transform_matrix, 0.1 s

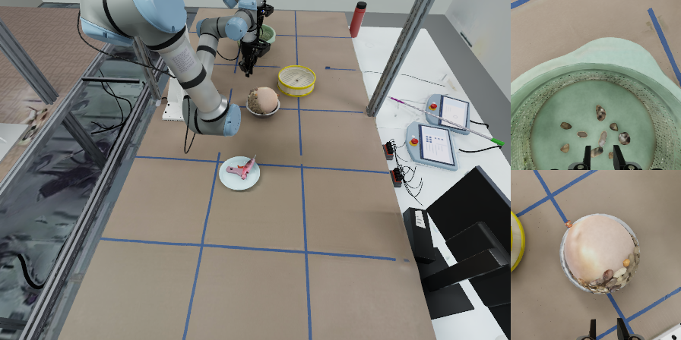R 322 8 211, 0 0 -100, -51 -86 0, 27. L 331 582 120, 0 0 -100, -44 -90 0, 28. Camera 422 -1139 995, -3 58 -82, 100 6 0
right matrix: 0.860 -0.510 -0.003 0.322 -0.510 -0.860 -0.002 0.008 -0.001 0.003 -1.000 0.211; gripper: 0.027
left matrix: 0.899 -0.438 0.002 0.331 -0.438 -0.899 -0.003 0.582 0.003 0.002 -1.000 0.120; gripper: 0.028

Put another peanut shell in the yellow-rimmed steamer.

right gripper: 0.028
left matrix: 0.899 -0.439 0.000 0.327 -0.439 -0.899 -0.001 0.586 0.000 0.001 -1.000 0.118
